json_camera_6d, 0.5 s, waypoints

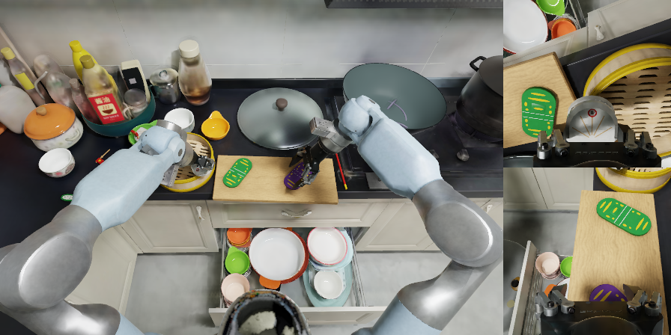R 128 29 962, -47 53 70, -5 -81 58, 82. L -157 -14 993, 18 12 98, -93 -29 21, 66. Camera 891, 0 -58 -82
{"right": {"position": [0.128, 0.029, 0.962], "rotation": [-0.880, -0.240, -0.410, -0.048, -0.813, 0.580], "gripper": 0.082}, "left": {"position": [-0.157, -0.014, 0.993], "rotation": [-0.306, 0.950, -0.060, -0.935, -0.288, 0.209], "gripper": 0.066}}

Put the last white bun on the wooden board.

{"right": {"position": [0.128, 0.029, 0.962], "rotation": [-0.880, -0.240, -0.410, -0.048, -0.813, 0.580], "gripper": 0.083}, "left": {"position": [-0.067, 0.010, 0.976], "rotation": [-0.694, 0.710, 0.121, -0.591, -0.657, 0.468], "gripper": 0.024}}
